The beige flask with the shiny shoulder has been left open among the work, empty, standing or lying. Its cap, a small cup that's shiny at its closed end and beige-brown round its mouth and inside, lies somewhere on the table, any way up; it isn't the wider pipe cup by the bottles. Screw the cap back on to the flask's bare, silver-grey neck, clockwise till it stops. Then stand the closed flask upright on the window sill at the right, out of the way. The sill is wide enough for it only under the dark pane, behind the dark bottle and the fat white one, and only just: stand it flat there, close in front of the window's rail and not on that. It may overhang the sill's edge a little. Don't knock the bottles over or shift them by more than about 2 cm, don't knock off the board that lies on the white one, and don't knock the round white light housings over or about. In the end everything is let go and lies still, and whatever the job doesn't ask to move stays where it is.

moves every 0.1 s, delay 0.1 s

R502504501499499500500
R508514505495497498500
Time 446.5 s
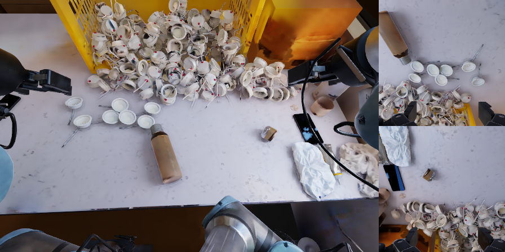C560 R570582329500588548400503495088 L423588323499590544400500499088

R516530511489494496500
R525550518481490493500
R532570526474485490500
R536590532467480487500
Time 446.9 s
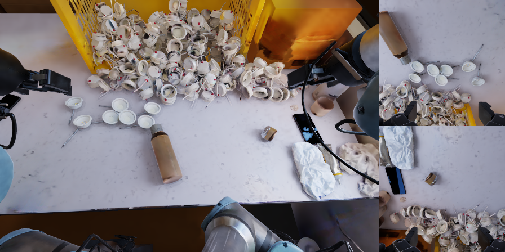C560 R572586330500590544400504492088 L423588323499590544400500499088

R535606536462475484500
R532620539459470482500
R522595530467475485500
R517600530466472484500
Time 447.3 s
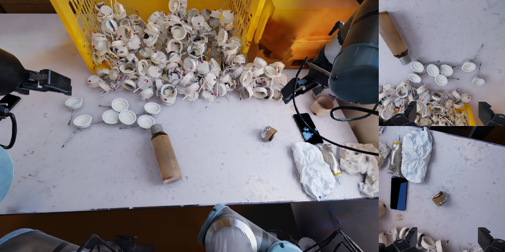C560 R582612339506599513405510470088 L423588323499590544400500499088

R511604529465470482500
R507612530463466480500
R502616529462464478500
R497611526463463478500
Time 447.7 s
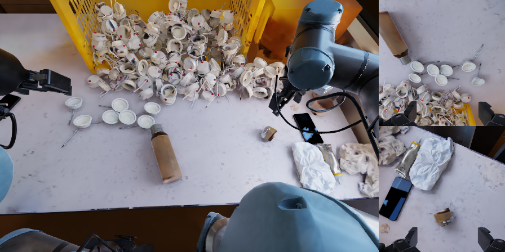C560 R585637346521597487417510445088 L423588323499590544400500499088

R493599521467466480500
R491582517473471483500
R492560512480478487500
R494539508487485491500
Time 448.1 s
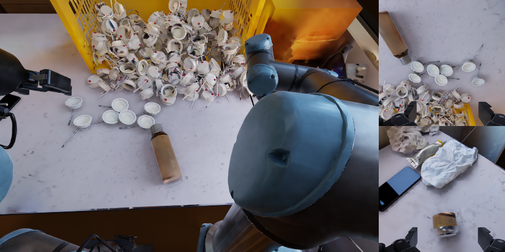C560 R584662351542586470438503422088 L423588323499590544400500499088

R496522505493491495500
R498511503496495497500
R499505502
R500503501
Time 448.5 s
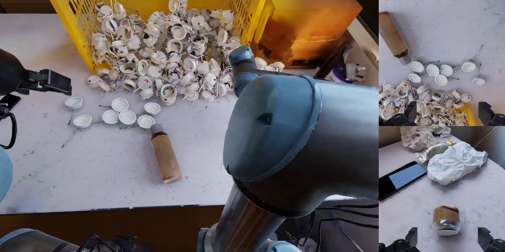C560 R583669352550580468446500416088 L423588323499590544400500499088

hold
hold
hold
hold
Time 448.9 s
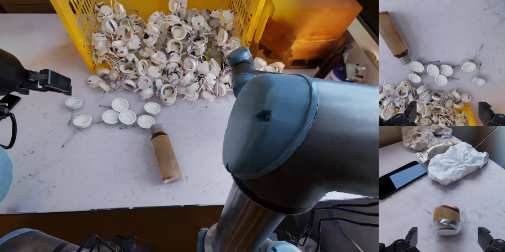C560 R583670353551580467447499416088 L423588323499590544400500499088

hold
L502502501500502501500
L507507502498506502500
L514515505497513504500
L523524507494520507500
L533534509492529509500
L541544509490537512500
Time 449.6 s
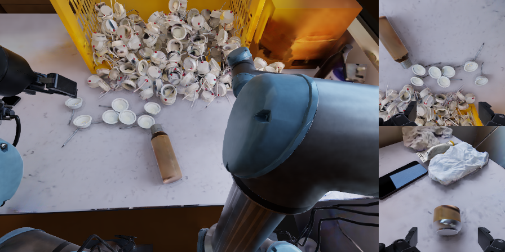C560 R583670353551580467447500415088 L426591324501591542400497508088

L549552509489544513500
L555558506488550515500
L558563503487554515500
L560565498487557515500
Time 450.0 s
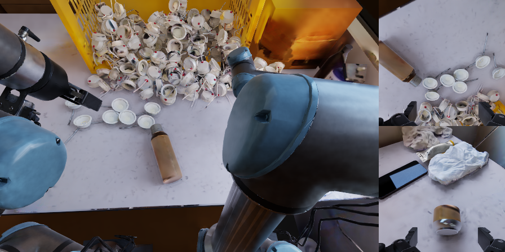C560 R583670353551580468446500416088 L437603327504594533410489542088

L560566494487559514500
L559566489487559513500
L555564486487557511500
L550560483488554510500
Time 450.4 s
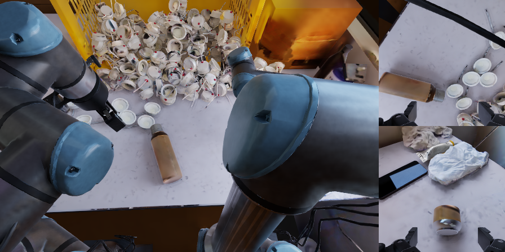C560 R583669353551580468446500416088 L451618326505598520442486580088

L544554482489549508500
L537546482490543506500
L530537484492535505500
L521527488494526503500
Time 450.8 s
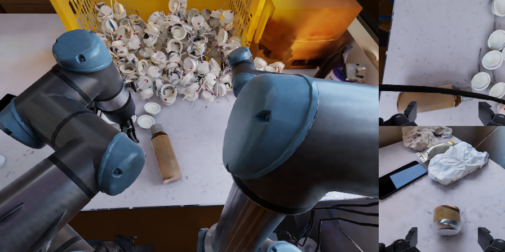C560 R583669353551580468446500416088 L462632322504600509480492598088

L514518492496517502500
L508511495498510501500
L504506498499505501500
L502503499
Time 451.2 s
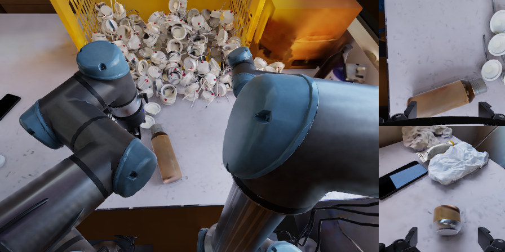C560 R583669353551580468446500416088 L466637319503600505497496600088

hold
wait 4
L500500500500501500500
L502502501499504500500
L504505503497509501500
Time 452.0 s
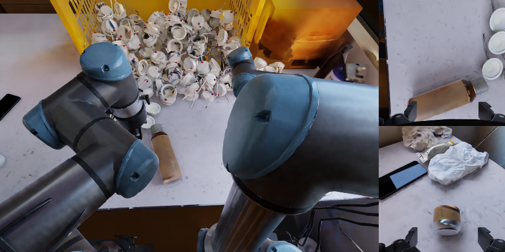C560 R583669353551580467446500416088 L466637319502600504499496600088

L507508506495515502500
L510511509493521502500
L512515512491527502500
L514519514490532502500
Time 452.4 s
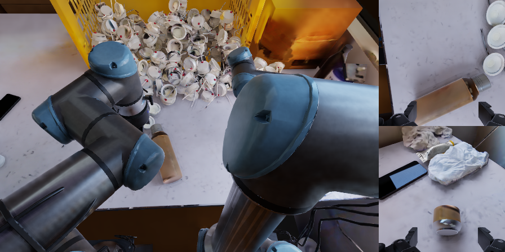C560 R583669353551580467446500416088 L468640320501600500511500599088

L516523515488537501500
L517526516487540500500
L518529517486542499500
L518532517485543498500
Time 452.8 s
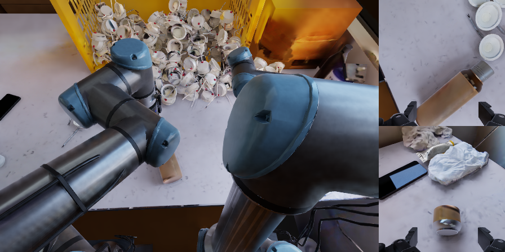C560 R583669353551580467446500416088 L471645323498600491539509592088

L518534517484542497500
L517535517484541495500
L516535516484539494500
L514534514485536493500
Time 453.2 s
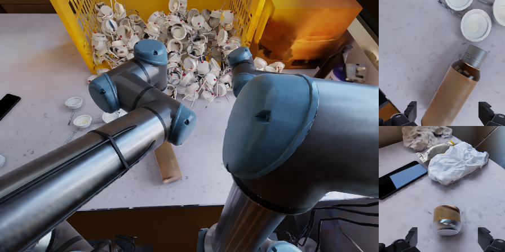C560 R583669353551580467446500416088 L475653327495598479568519570088

L512532513486533493500
L510528511488528493500
L509523509490523494500
L506517506493516496500
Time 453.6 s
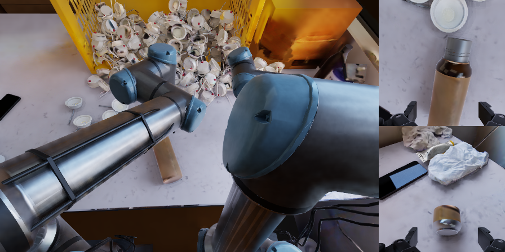C560 R583669353551580467446500416088 L478661330492595469586522546088

L504511504495510497500
L503506503497506498500
L502503502499503499500
L501501502
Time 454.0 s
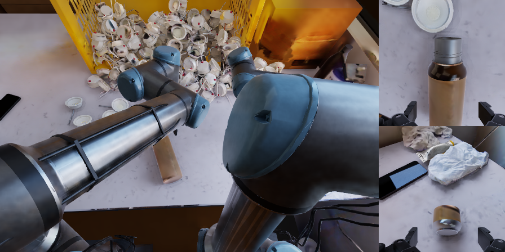C560 R583669353551580467446500416088 L479664331491593465591521535088

hold
hold
hold
hold
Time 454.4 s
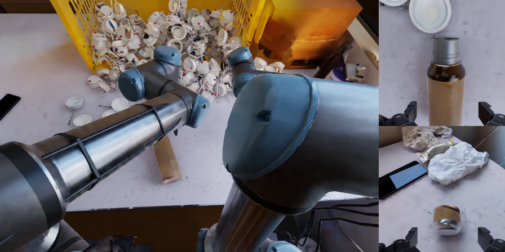C560 R583670353551580468446500416088 L479665332492593465592521534088

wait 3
R502504498 L500504498
R504508497 L499509496
R507513495 L499514494
R510516493500501500500 L498519492
R511518492 L498521491
R511518492 L498522491
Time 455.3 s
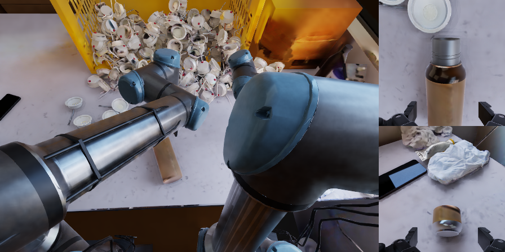C560 R584672352550580468446500416088 L479667331492594466592521535088

R511517492 L498521491
R509514494 L499517493
R508513494 L499516493
R508512495 L499515494
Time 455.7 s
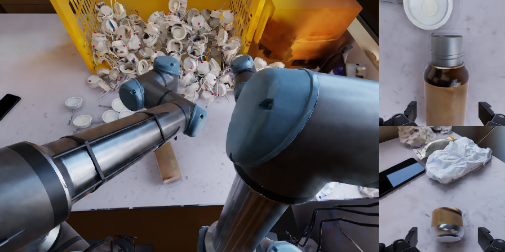C560 R587676350550580467446500416088 L479672329492594466592521535088

R507512495 L499514494
R507511495 L499514494
R507510495 L499513494
R506509496 L499512494
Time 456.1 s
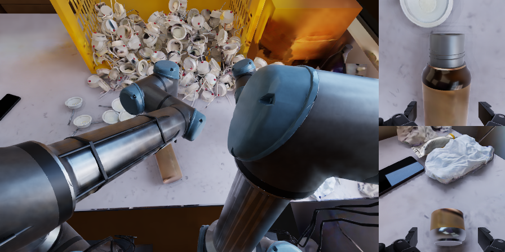C560 R588679349550580467446500416088 L479675328492594466592521535088

R506509496 L499511494
R505508497 L499510495
R505507497 L499509495
R504506497 L499508496
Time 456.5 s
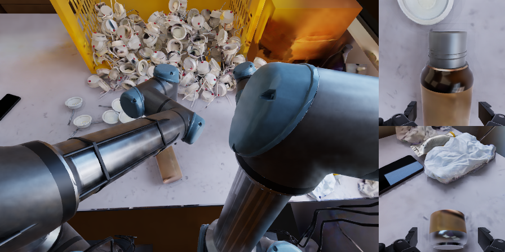C560 R590681348550580467446500416088 L478677327492594466592521535088

R504506497 L499507496
R503505497 L500507496
R503504498501500500500 L500506496
R503504498 L500505497
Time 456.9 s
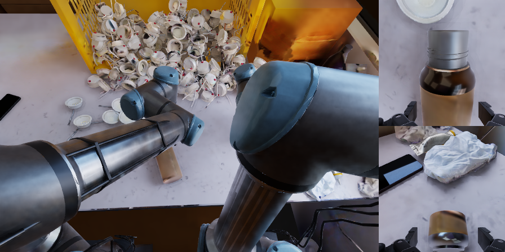C560 R590683347550580467446500416088 L478679327492594466592521535088

R503503498 L500505497
R503503498 L500505497
R502503498 L500505497
R502504498 L500505497
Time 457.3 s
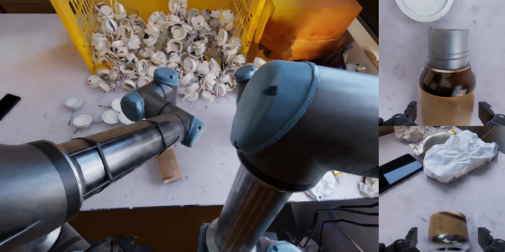C560 R591683347550580468446500416088 L478680327492594466592521535088

R502504498 L499505497
R502504498 L499505497
R503504498 L499505496
R503503498 L499505496
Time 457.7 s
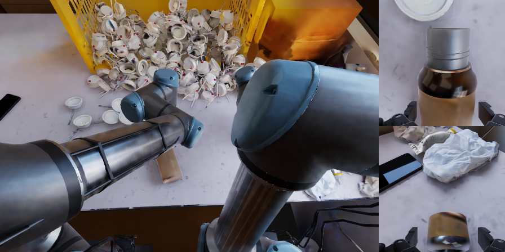C560 R591684347550580468446501416088 L478681326492594466592521535088

R503503498 L500505496
R502503499 L500504497
R502502499500500500460 L500503497499500500460
R501501499500500500460 L500502498499500500460
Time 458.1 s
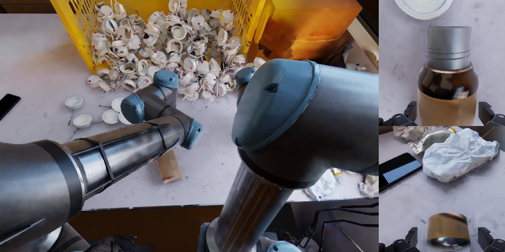C560 R592685346550580468446500416088 L478681326492594466592521535088

R501501499500500500460 L500502498499500500460
L500501498
R501500500500501500460 L500501499499500500460
R501500500500501500460 L500501499499500500460
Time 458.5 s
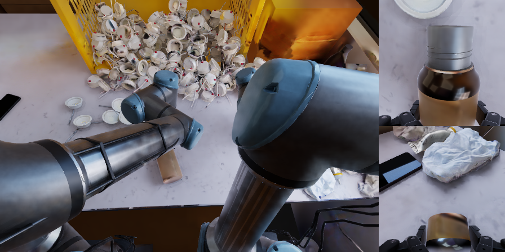C560 R592685346550580468446501416062 L478682326492594466592521535077

R500500500499500500460 L500501499500500500460
R500500500499500500460
R500500500500500500460
hold
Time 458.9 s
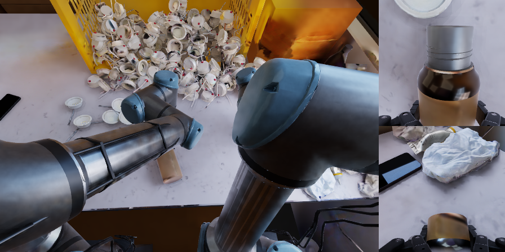C560 R592685346550580468445500416057 L478682326492593465592521535077

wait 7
R499495500 L499496499
R499490500 L499492499
R499478500 L499481499
R499466501 L500470500
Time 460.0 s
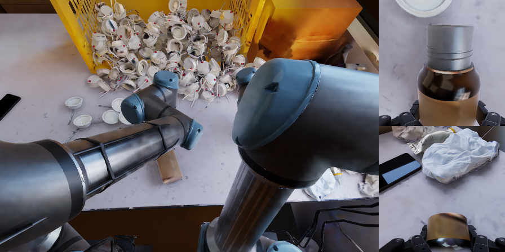C560 R592685346550580467445500416057 L478682325492593465591521534077

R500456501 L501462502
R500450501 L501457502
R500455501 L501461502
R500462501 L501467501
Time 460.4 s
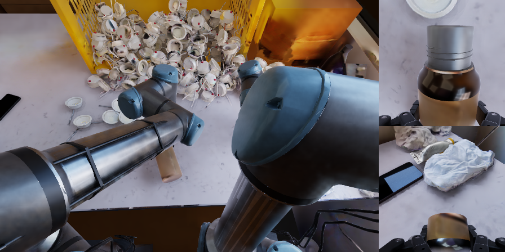C560 R592676346550580467445500416057 L478674325492593465591521534077

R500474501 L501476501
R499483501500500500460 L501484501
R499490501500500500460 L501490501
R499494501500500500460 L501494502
